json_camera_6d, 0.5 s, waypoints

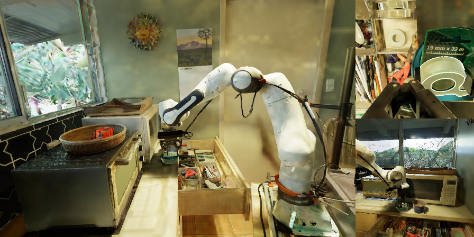R -32 224 1083, 12 96 25, -99 11 7, 58. Camera 740, -4 -97 -22
{"arm": {"position": [-0.032, 0.224, 1.083], "rotation": [-0.041, 0.260, -0.965, -0.992, 0.105, 0.070], "gripper": 0.058}}

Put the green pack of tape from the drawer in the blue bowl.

{"arm": {"position": [-0.031, 0.223, 1.083], "rotation": [-0.041, 0.261, -0.965, -0.992, 0.105, 0.070], "gripper": 0.072}}
